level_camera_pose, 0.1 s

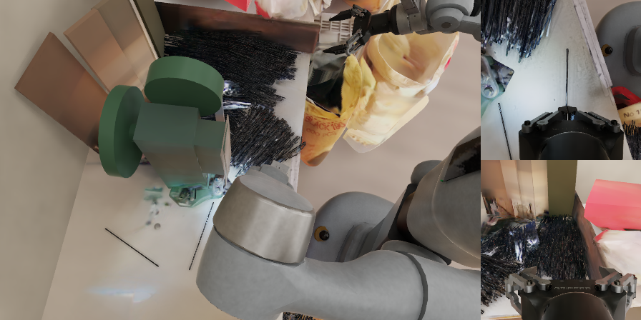R 233 815 647, -80 57 20, 24 -1 97, 102. L 49 967 172, 0 100 -1, 89 0 -45, 3. Camera 1023, 0 94 33, 100 0 0
R558704412420557520524499597102 L512742293500600499589500455003

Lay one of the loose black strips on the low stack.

L515738305497600501583503444000
